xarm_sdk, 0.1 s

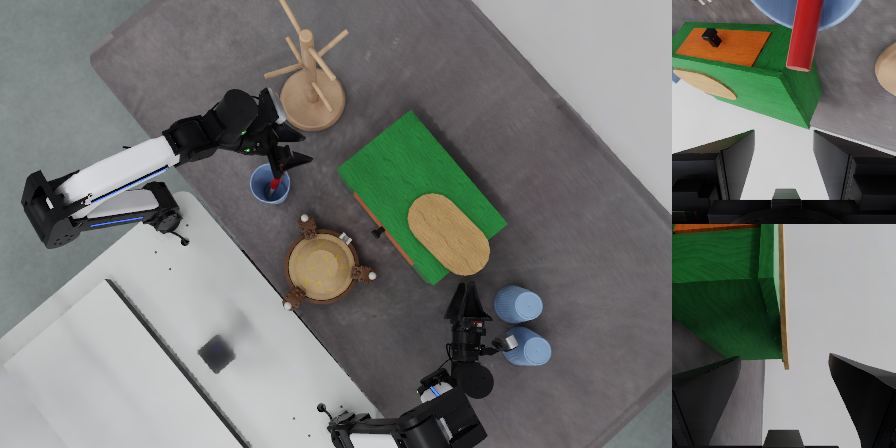R 377 -239 102, 69 72 -3, 7 -2 100, 76. L 307 179 180, 61 -54 -59, 35 84 -41, 51. Camera 176 -70 1286, 7 9 -99, 75 -66 0
right.set_servo_cartesian([376.6, -238.7, 102.5, 91.8, -3.5, 136.1])
right.set_gripper_position(740)
left.set_servo_cartesian([307.3, 179.3, 180.0, -145.2, 44.4, -176.8])
left.set_gripper_position(492)

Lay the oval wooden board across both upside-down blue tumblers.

right.set_servo_cartesian([376.7, -235.7, 101.8, 90.3, -1.0, 137.1])
right.set_gripper_position(743)
left.set_servo_cartesian([307.4, 179.4, 179.8, -145.3, 44.4, -176.8])
left.set_gripper_position(484)
